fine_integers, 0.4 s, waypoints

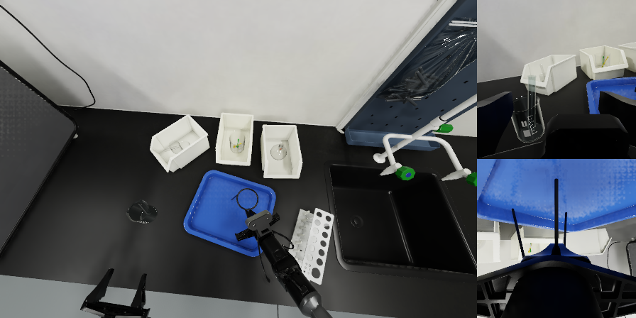R 394 -42 111, 73 45 -51, -49 87 7, 5. L 184 298 185, 100 -10 1, -10 -98 -14, 86. Camera 280 -5 776, 45 2 -89, 7 -100 1
39442,-4182,11139,-4940,20762,3812,499,18389,29809,18460,-21762,2667,-22037,8560

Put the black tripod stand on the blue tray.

39483,-4200,10006,-4877,20852,3847,0,18390,29806,18460,-21766,2659,-22042,8560
